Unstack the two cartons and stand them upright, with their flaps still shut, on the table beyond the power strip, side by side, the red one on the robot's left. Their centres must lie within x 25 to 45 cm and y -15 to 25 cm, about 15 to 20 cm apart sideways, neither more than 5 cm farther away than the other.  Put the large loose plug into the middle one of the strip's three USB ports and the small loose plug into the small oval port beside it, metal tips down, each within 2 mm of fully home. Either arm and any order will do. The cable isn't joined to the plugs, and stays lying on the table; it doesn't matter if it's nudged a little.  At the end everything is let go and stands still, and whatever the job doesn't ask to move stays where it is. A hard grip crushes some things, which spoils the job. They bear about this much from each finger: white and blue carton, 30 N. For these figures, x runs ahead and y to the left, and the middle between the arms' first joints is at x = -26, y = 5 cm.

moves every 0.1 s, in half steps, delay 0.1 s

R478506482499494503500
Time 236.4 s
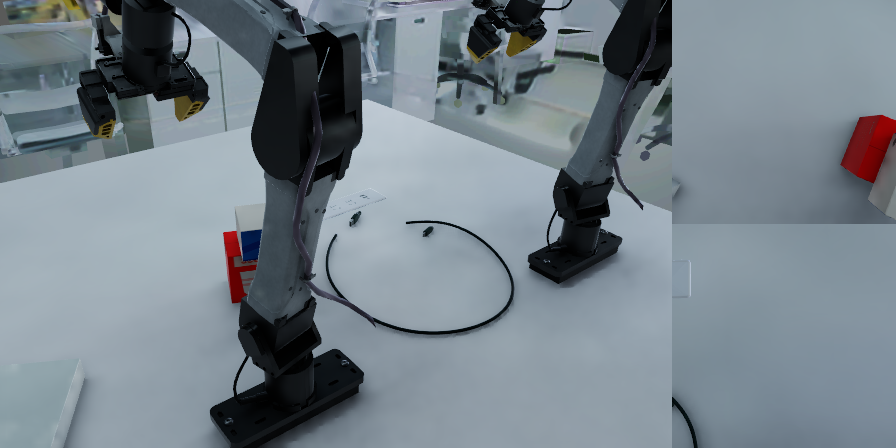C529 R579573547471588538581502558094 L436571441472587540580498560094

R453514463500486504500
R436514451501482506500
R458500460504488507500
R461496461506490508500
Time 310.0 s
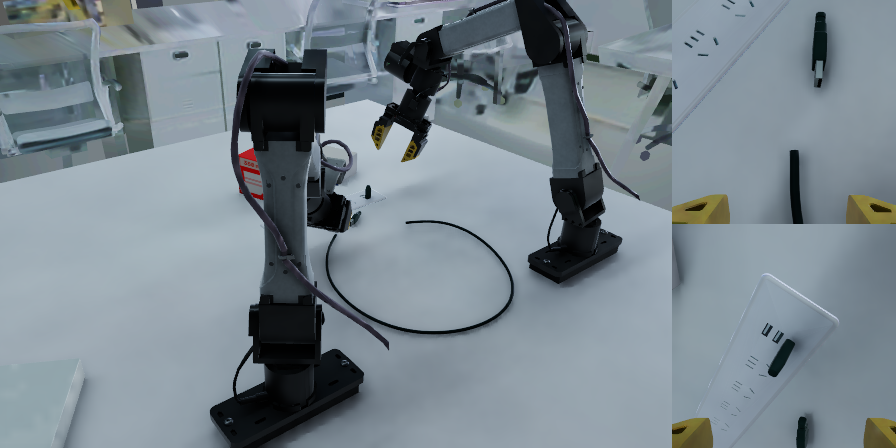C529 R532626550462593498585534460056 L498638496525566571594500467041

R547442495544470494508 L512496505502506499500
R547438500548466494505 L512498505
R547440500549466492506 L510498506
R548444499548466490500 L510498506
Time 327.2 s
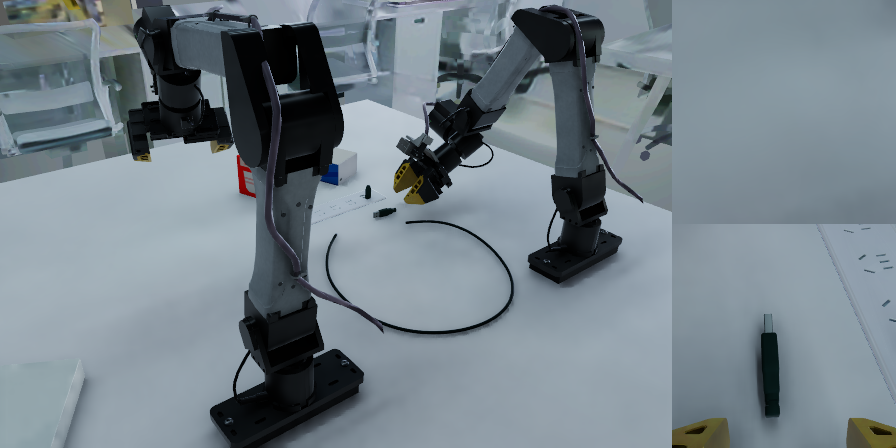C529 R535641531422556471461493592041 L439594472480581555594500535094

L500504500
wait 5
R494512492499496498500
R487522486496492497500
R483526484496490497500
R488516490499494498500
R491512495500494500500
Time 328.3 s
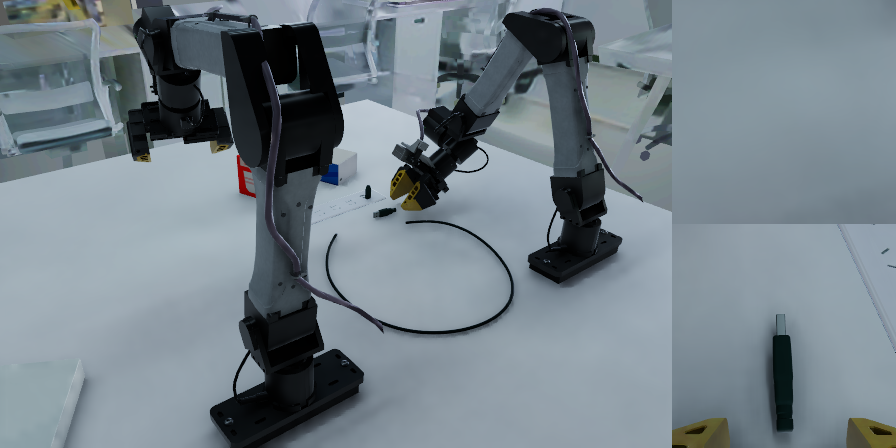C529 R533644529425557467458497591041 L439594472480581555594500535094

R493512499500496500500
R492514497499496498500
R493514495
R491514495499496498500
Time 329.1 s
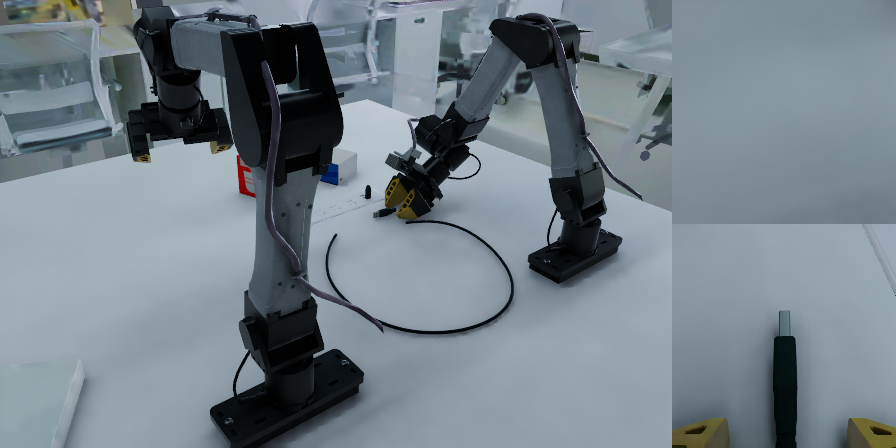C529 R531649528427557463455501589041 L439594472480581554594500535094

hold
hold
hold
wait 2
R499500498500498500460
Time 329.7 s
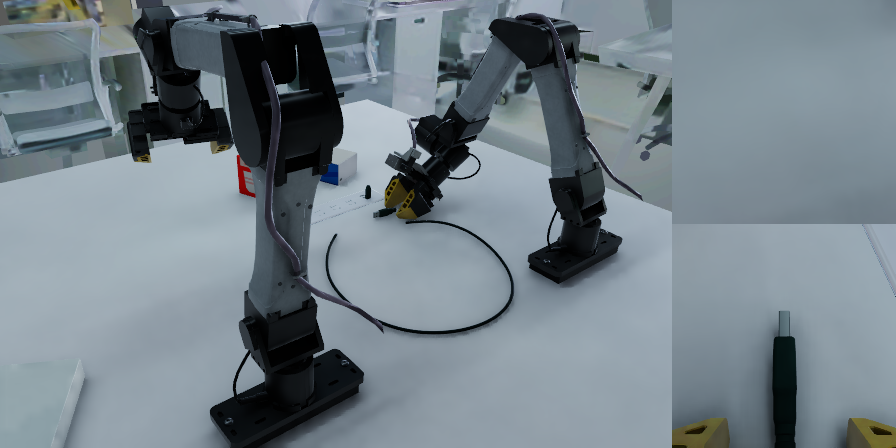C529 R531649528427557463455500589041 L439594472480581554594500535094

R499502498500498500460
R499502498500500500484
R501502497500500500494
R501502497500500500494
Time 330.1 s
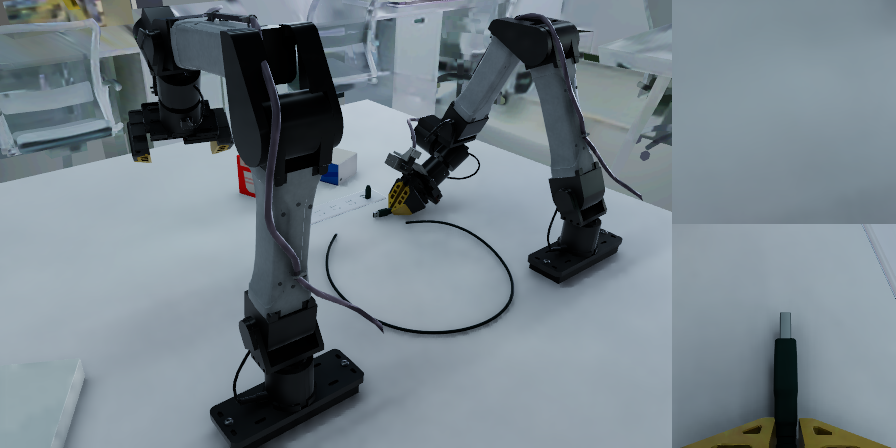C529 R530649528427557462454500589007 L439594472480581554594500535094

R502502499500500500494
R496472506507502505494
R489440514514504511494
R486424518510510506494
R486416520503518501494
R487430520487528491494
R486438522478534482494
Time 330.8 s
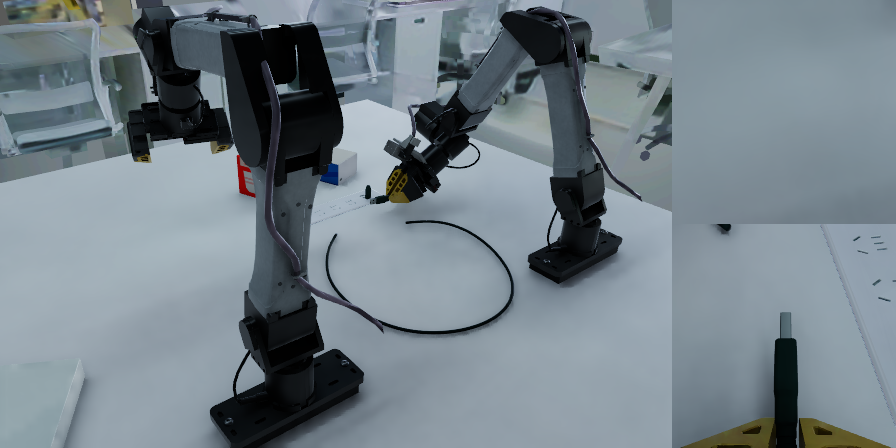C529 R529641529425557466457497590007 L439594472480581554594500535094

R485442525472538480494
R485440528472540480494
R485440525472542478494
R487440524472542478494
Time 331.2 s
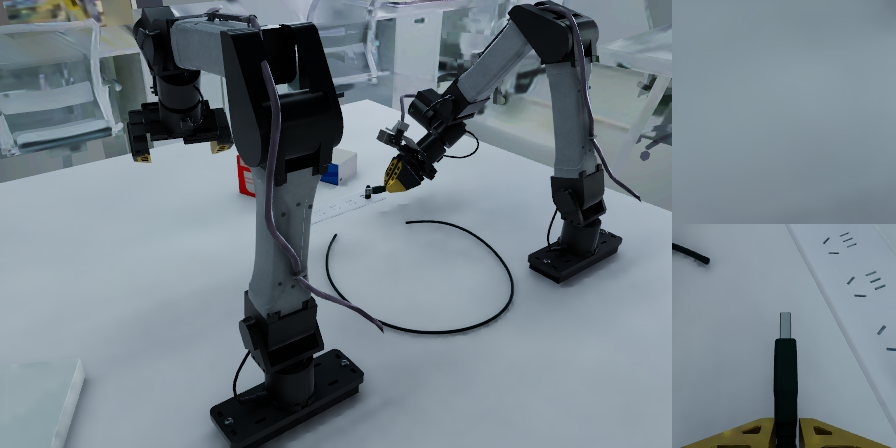C529 R527636531427561469473517595007 L439594472480581554594500535094

R485440525473542477494
R486440527474542479494
R486438527474542479494
R488438526472542480494
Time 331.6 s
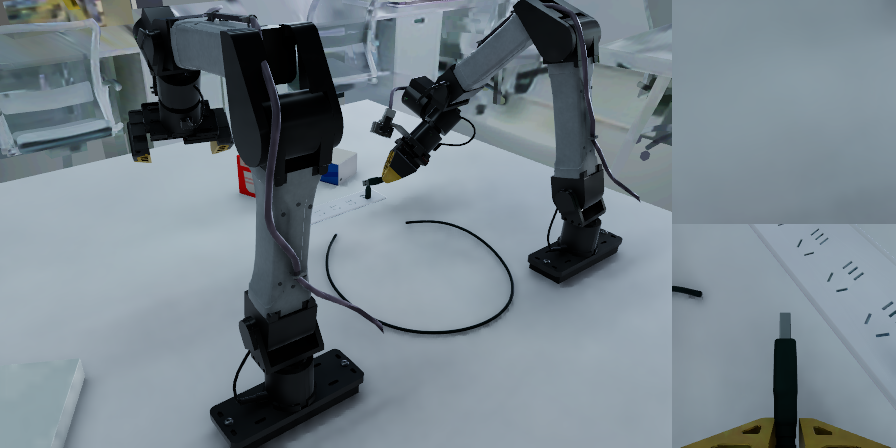C529 R526632532431566470495536593007 L439594472480581554594500535094

R486438527474542479494
R485440525475542481494
R487444524475544481494
R489450523474544479494
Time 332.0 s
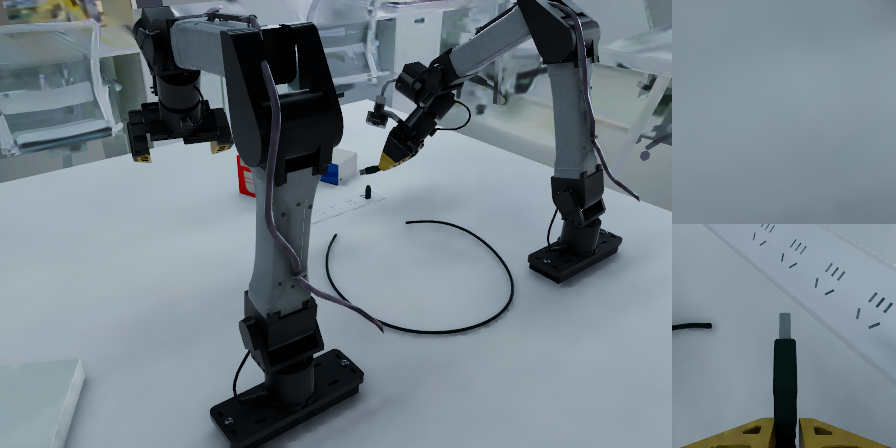C529 R524626534435570472518551584007 L439594472480581554594500535094

R491456522473544477494
R487460524473544477494
R489470523472546478494
R491478522471546476494
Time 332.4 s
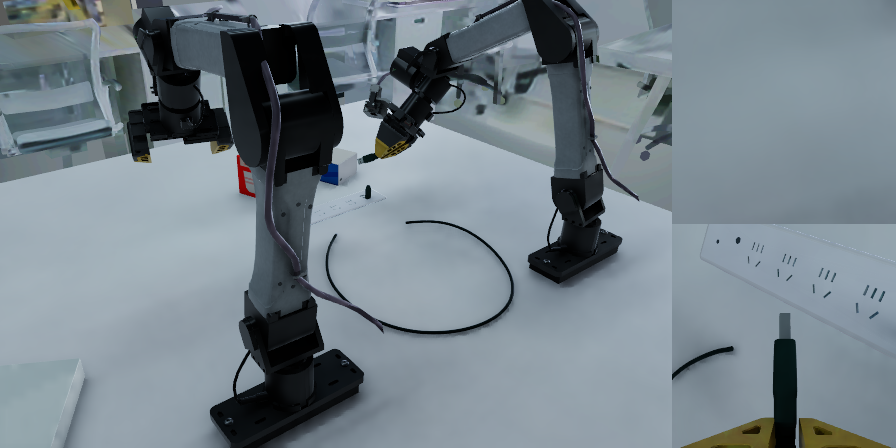C529 R523620536438574473540559570007 L439594472480581554594500535094

R492484520471546476494
R490482520473546477494
R490484520475546477494
R491484522474548475494
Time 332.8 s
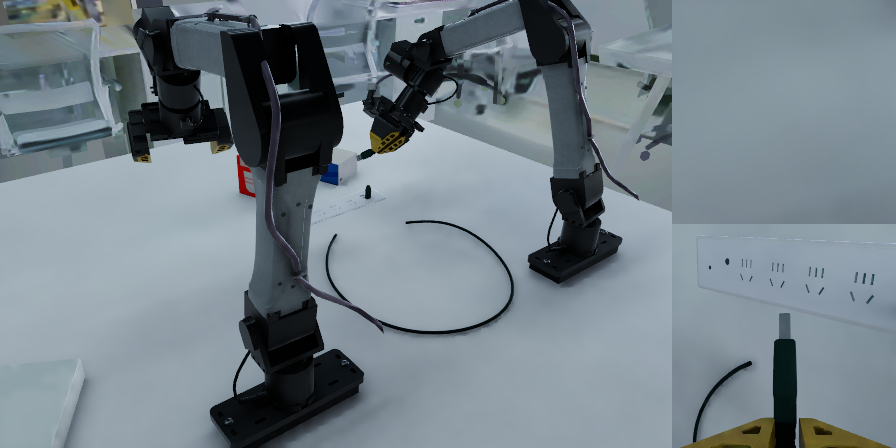C529 R522618537442577474560563550007 L439594472480581554594500535094

R491488522474548475494
R492490524475548477494
R492492524477548476494
R491494522477548476494
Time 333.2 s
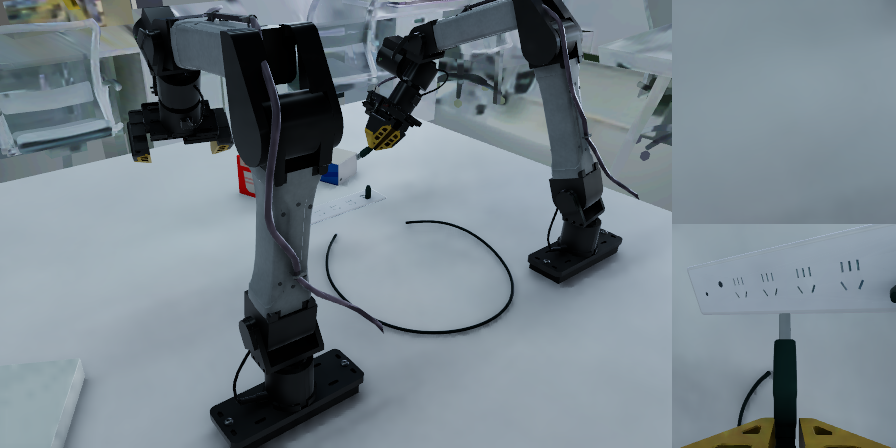C529 R520618539446580474576560526007 L439594472480581554594500535094

R491496522480550477494
R493498521480550477494
R494500521481550474494
R494502523481550474494
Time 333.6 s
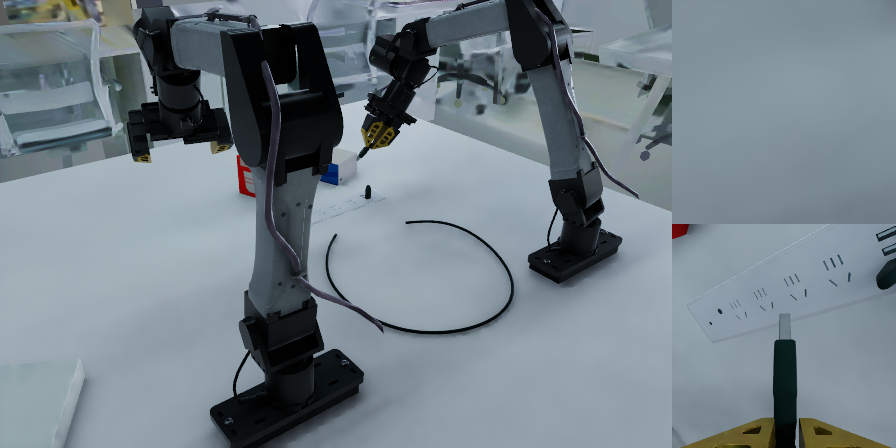C529 R519618541450583475586551501007 L439594472480581554594500535094

R494506523483552475494
R494508523483552475494
R495508522482552473494
R494508523482552473494
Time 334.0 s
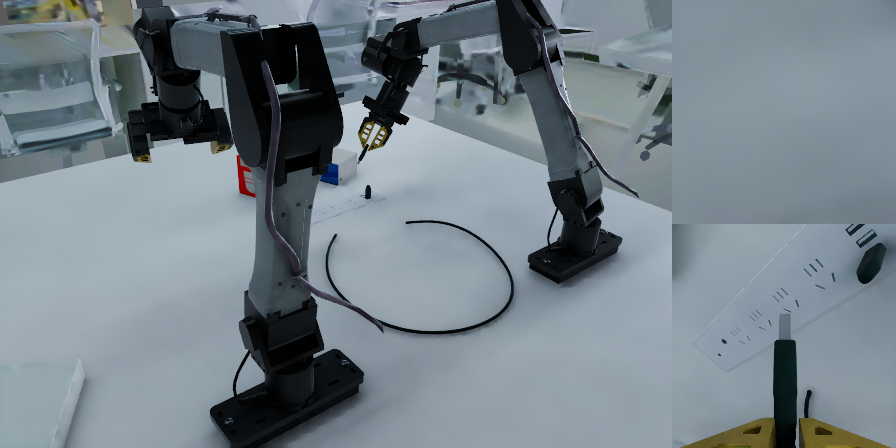C529 R517620542456586476589539476007 L439594472480581554594500535094

R494510525485552474494
R496510524485554474494
R495510522484554472494
R495510522484552472494
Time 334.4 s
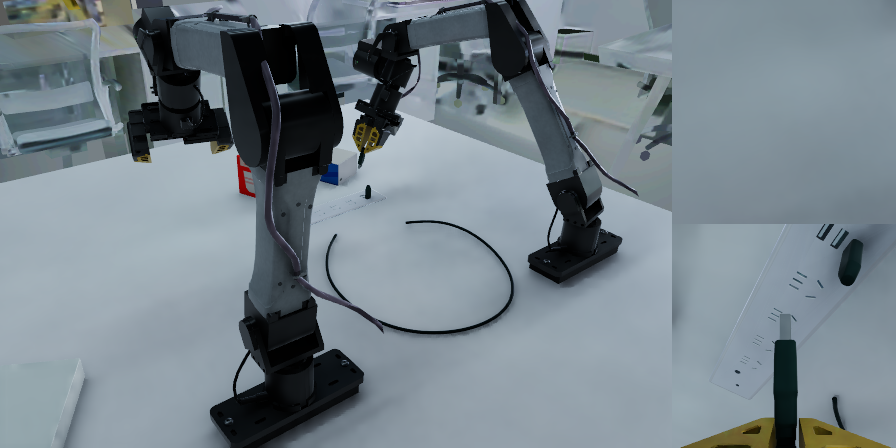C529 R516622544462589476585523452007 L439594472480581554594500535094

R494510523485552474494
R496512524485552474494
R497514521485550474494
R497518521485548474494
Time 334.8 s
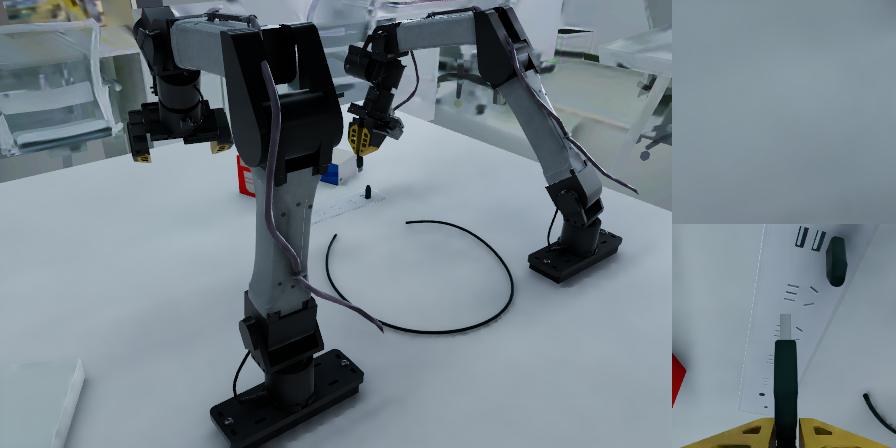C529 R514624546468591474573507432007 L439594472480581554594500535094

R500526518489538477494
R503530514492528479494
R505520511497518486494
R505518511501512488494
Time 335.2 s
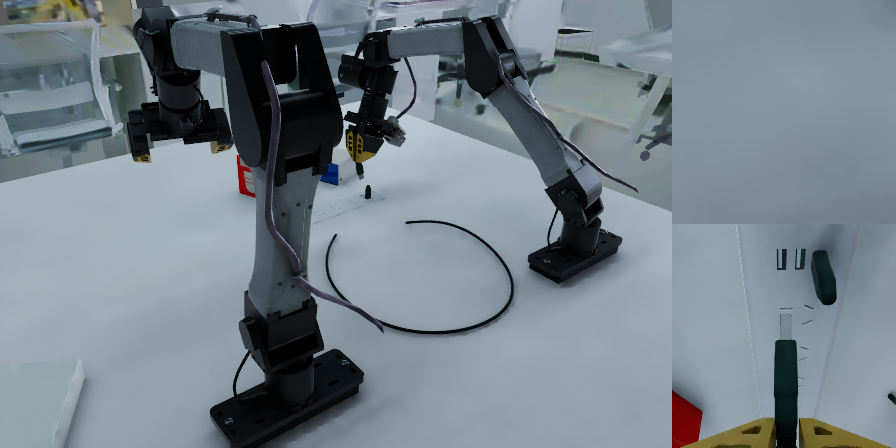C529 R513629547473592471561493421007 L439594472480581554594500535094

R504514509502508490494
R504518509502506490494
R506520508500504491494
R506516508501502493494
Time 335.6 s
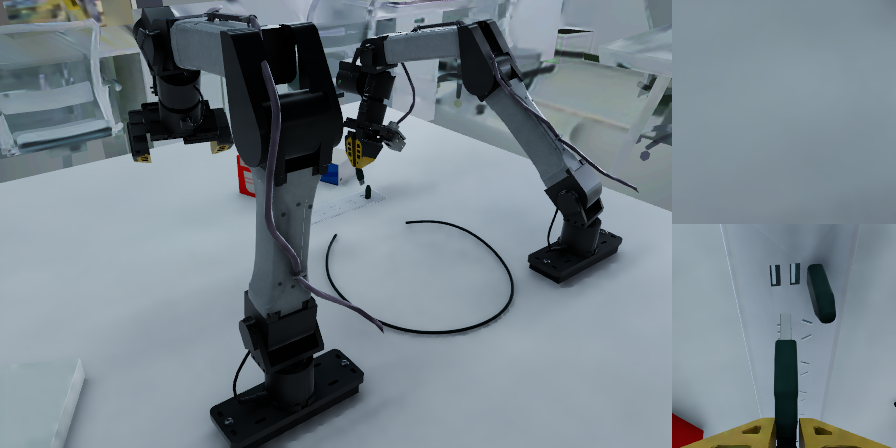C529 R513632546475592469558489420007 L439594472480581554594500535094

R506514508503502492494
R507514510503502492494
R507510510504502494494
R507506510505502496494
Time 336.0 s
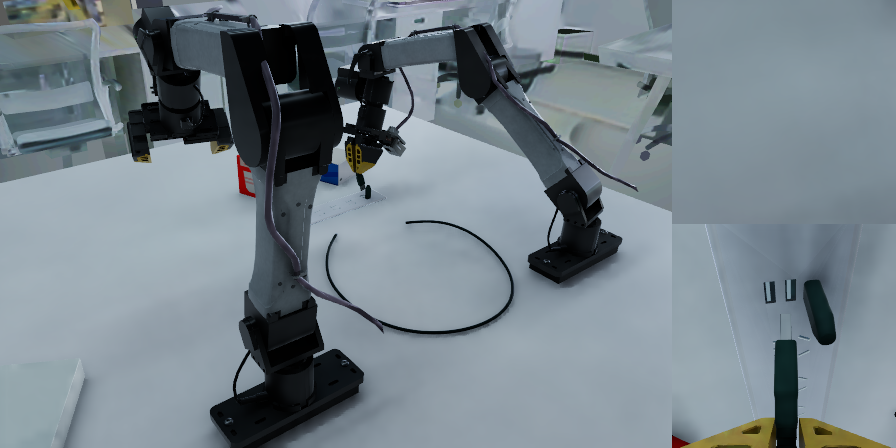C529 R514635546477592468558486420007 L439594472480581554594500535094

R506500508505502496494
R506500508505502496494
R506500508505502496494
R506500508505502496494
R504500509
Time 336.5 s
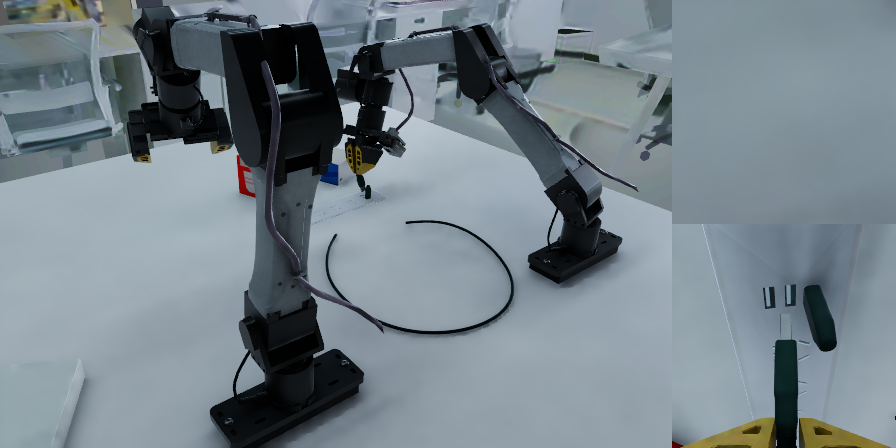C529 R514635546478592468558486420007 L439594472480581554594500535094

R504498507
R503498505
hold
hold
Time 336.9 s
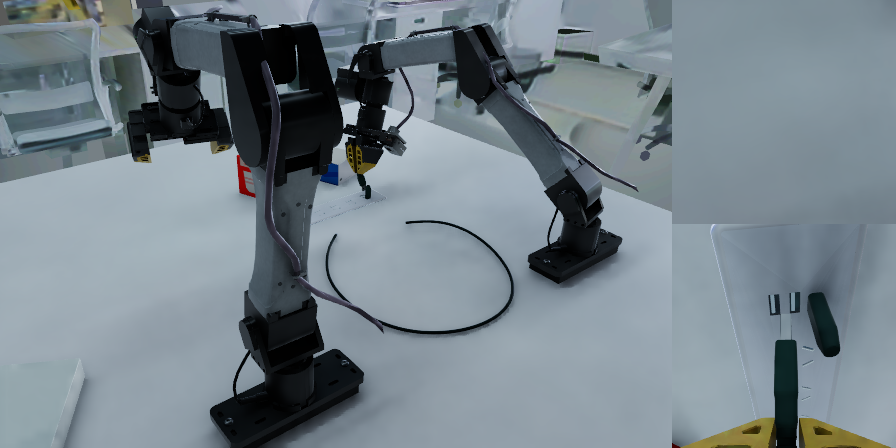C529 R514635547479593470557487419007 L439594472480581554594500535094

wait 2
R503504496497500499494
R505508491496500495494
R505512488495500494494
R505516488493500495494
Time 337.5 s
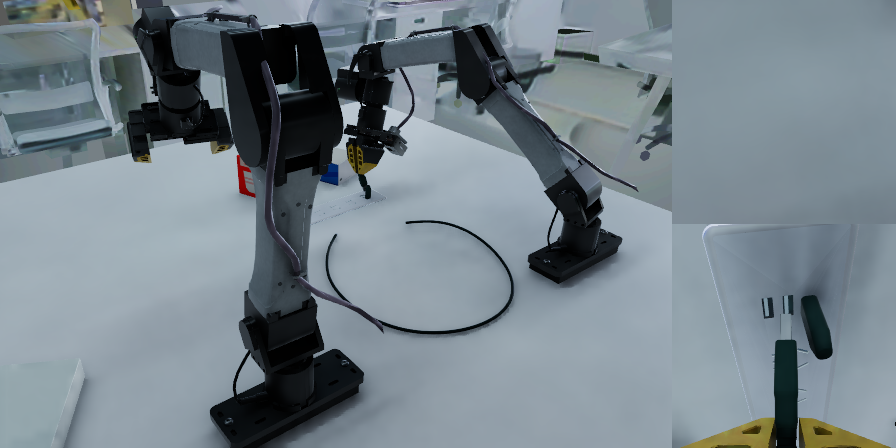C529 R515636547480593469557485419007 L439594472480581554594500535094

R502516490496498495494
R501516493
R499516494496498497494
R501518493
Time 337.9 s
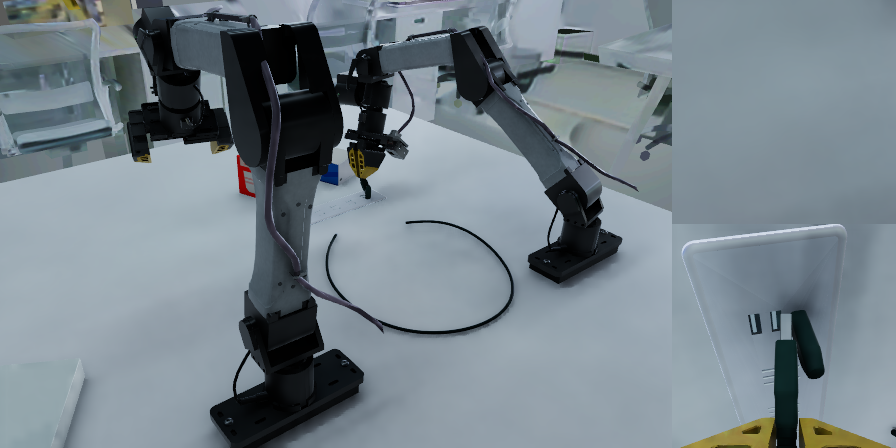C529 R516638546482593467556482419007 L439594472480581554594500535094

R499516494
R501512493
R501512493
R501512493
R499512494
R499512494
R498510496
R496510497
R497510499
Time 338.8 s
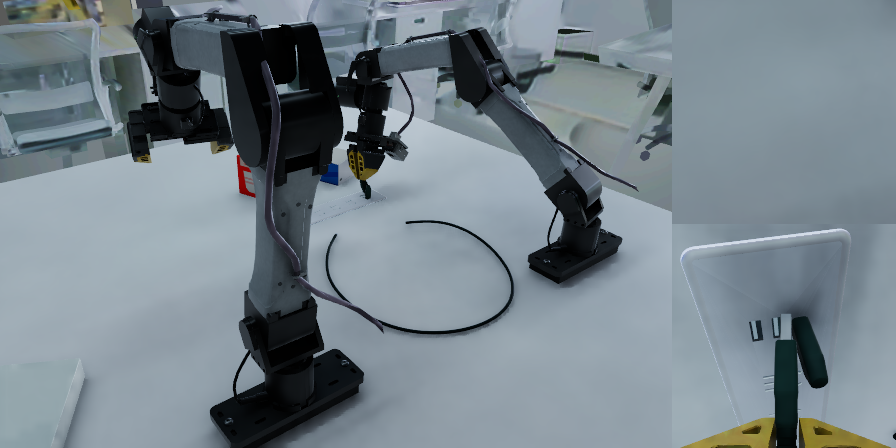C529 R516639546483593466556481419007 L439594472480582554594500535094

R496510500500500500494
R496510500
R497510499
R497510499500500500494
R496510500
R494510496501498502494
R491510495
R489510492
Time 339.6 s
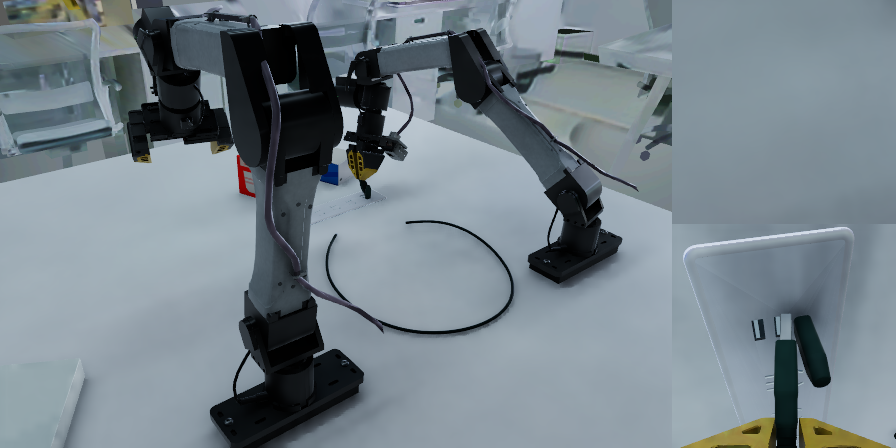C529 R515639546482593467557482420007 L439594472480582554594500535094

R493510490500496500494
R497506495
R498506496
R498506496
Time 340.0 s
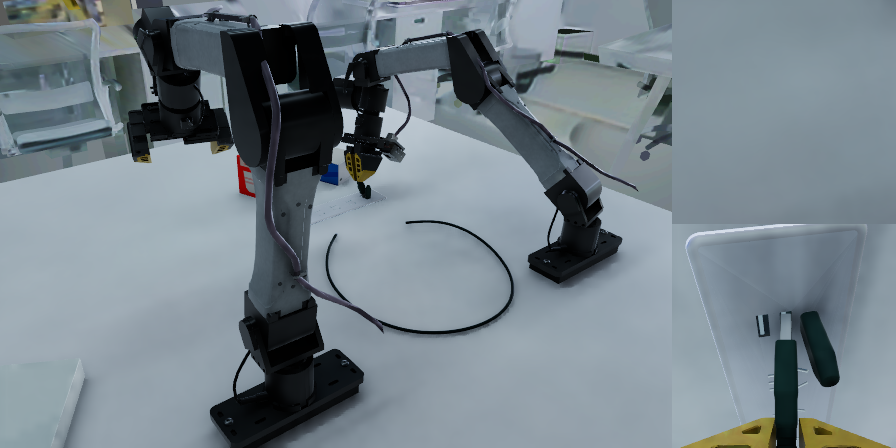C529 R514640546483593467557482420007 L439594472480582554594500535094

R497506495
R498506496
R498504496
R498504496
R498504496
R498504496
R498504496
R500504496
R500504496
R500504496
R505502497499502516494
R512500501500504531494
R516500501496502538494
R516502501492500537494
R516502501493496535494
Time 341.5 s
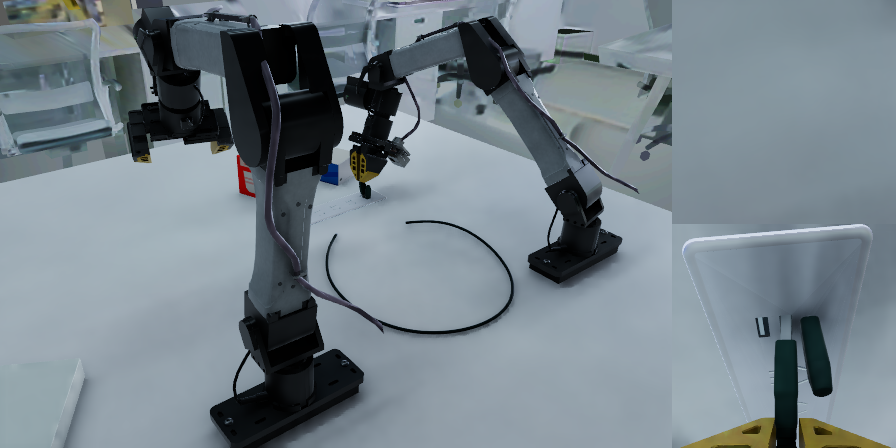C529 R516639545468590469557492418007 L439594472480582554594500535094

R518504500494496534494
R513510500498496523494
R510514497499496512494
R508512498
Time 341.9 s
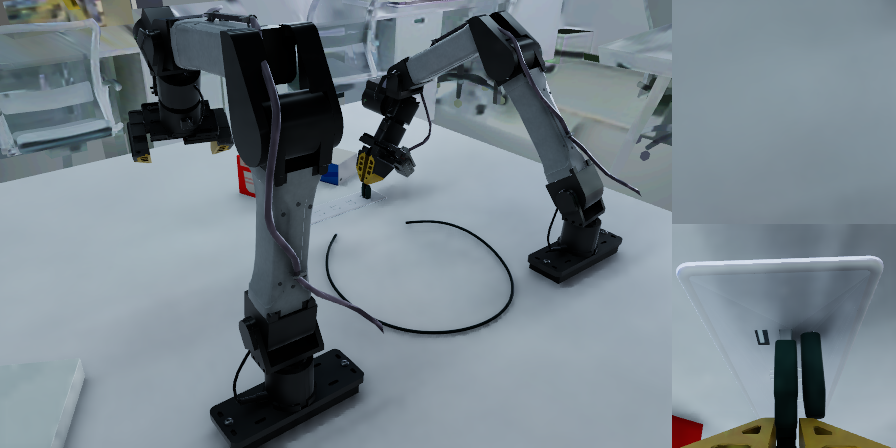C529 R517641546454582467558500418007 L439594472480582554594500535094

R508516498
R508516498
R508516498
R508516498
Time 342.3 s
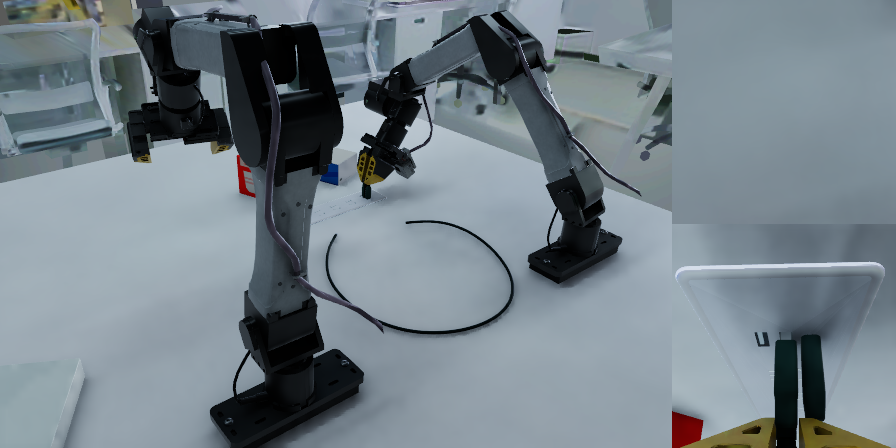C529 R518641546452581467558501418007 L439594472480582554594500535094

R508516498
R508516498
R508516498
R508516498
R506516499
R506516499
R508516498
R509516500
R506516499
R506516499
R504504500501498497494
R500494500500500500494
R500488500500500500534
R500484500500500500534
R502478499499500498521
R506472504
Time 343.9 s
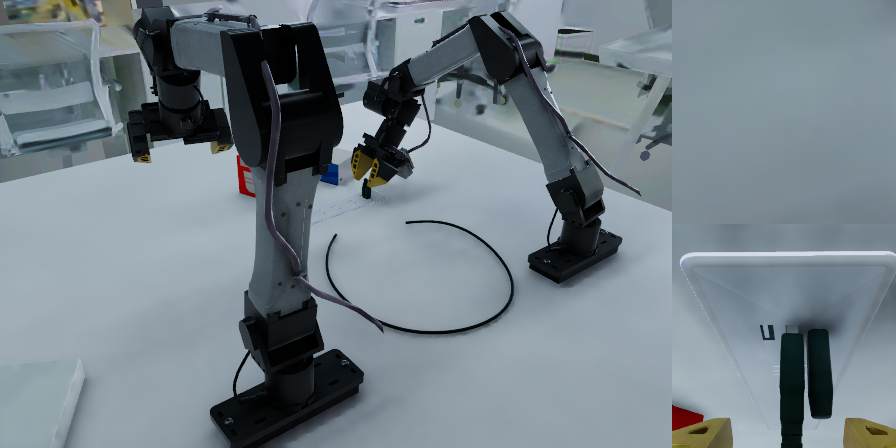C529 R517641545451581466559502419039 L439594472480582554594500535094

R506450517510502502507
R502428526519502506507
R511414532522502496528
R519400535526502485525
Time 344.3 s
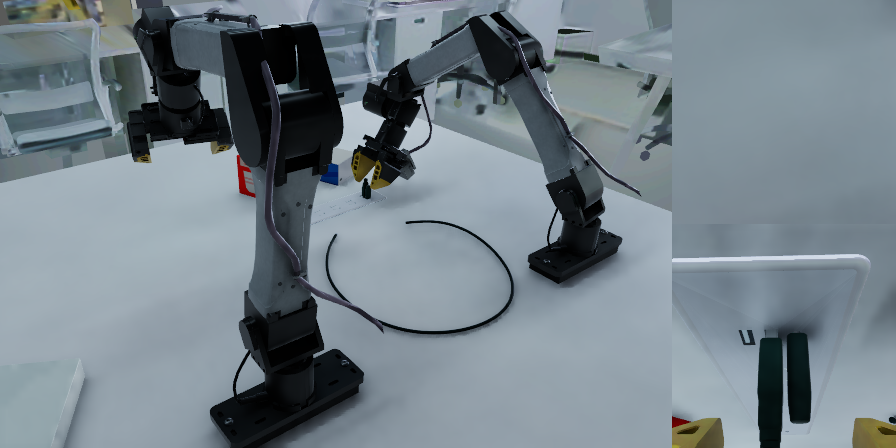C529 R518641544455582465559498419052 L439594472480582554594500535094

R521390543531500481534
R524390549534500479524
R517410543530500488511
R509434536523500498500
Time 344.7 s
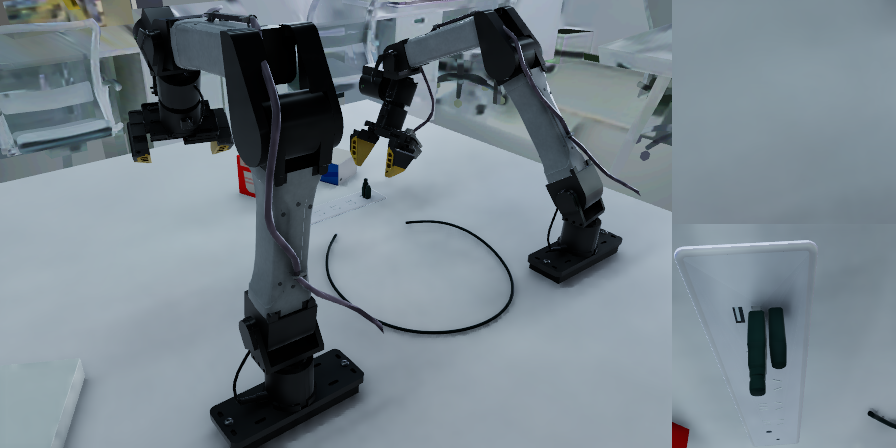C529 R522632546468590470559494420093 L439594472480582554594500535094

R508448525517502503500
R505452520513502505500
R504450518512502505500
R505450515512502505500
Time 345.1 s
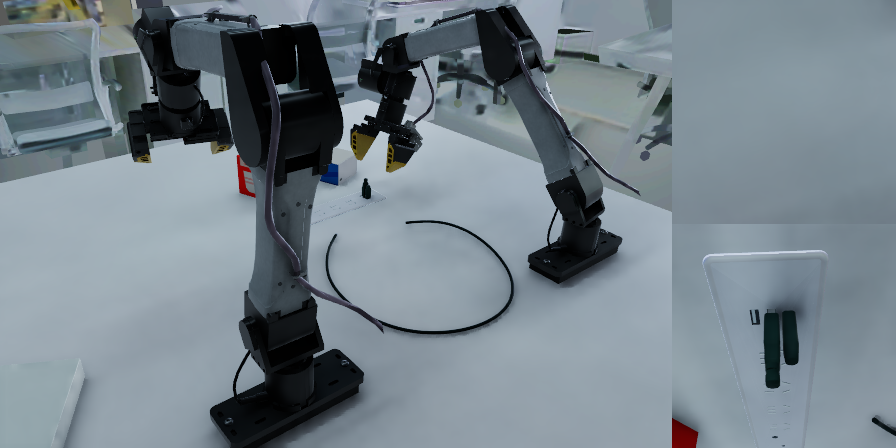C529 R522631548470592473559496420093 L439594472480582554594500535094

R502450517510502506500
R500458513510500506500
R498474510507500505500
R502492504
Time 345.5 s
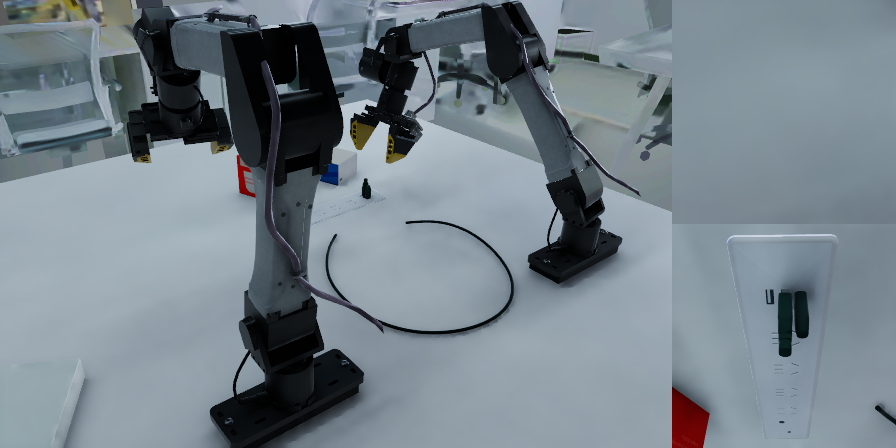C529 R522625549468592477560501420093 L439594472480582554594500535094

hold
R504504498
R503504501
R503504501
R502504499
R502504499
R502504499
R504504498
R502504499
R502504499
R502504499
R502504499
R502504499
R502504499
R502504499
R502504499
R501504497
R501504497
R501504497
hold
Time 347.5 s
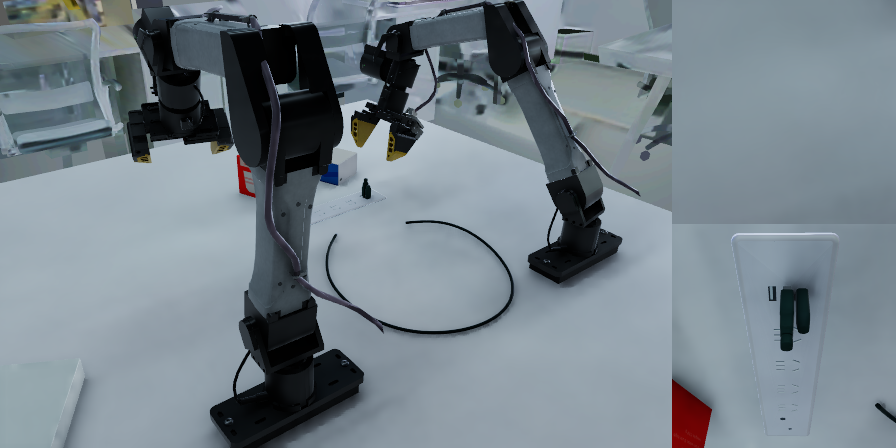C529 R522625549468592478560501420093 L439594472480582554594500535094

done
